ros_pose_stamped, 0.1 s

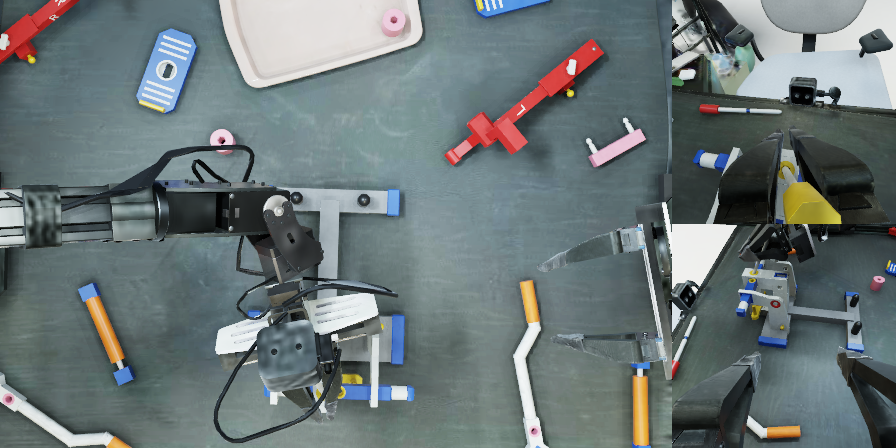R -45 -209 185, -16 91 -39, 99 17 -1, 58. L -153 7 140, -90 -22 -37, -23 97 -4, 3. Camera 3 6 871, 3 -2 -100, 0 -100 2
right_pose: {position: {x: -0.0452, y: -0.2091, z: 0.1853}, orientation: {x: -0.540, y: -0.634, z: -0.354, w: 0.425}}
right_gripper: {position: 0.0582}
left_pose: {position: {x: -0.1531, y: 0.0071, z: 0.1397}, orientation: {x: 0.085, y: -0.823, z: 0.079, w: 0.555}}
left_gripper: {position: 0.0028}

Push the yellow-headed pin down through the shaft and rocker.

right_pose: {position: {x: -0.0452, y: -0.2091, z: 0.1852}, orientation: {x: -0.540, y: -0.634, z: -0.354, w: 0.425}}
right_gripper: {position: 0.0592}
left_pose: {position: {x: -0.1531, y: 0.0028, z: 0.1429}, orientation: {x: 0.081, y: -0.833, z: 0.085, w: 0.541}}
left_gripper: {position: 0.0022}
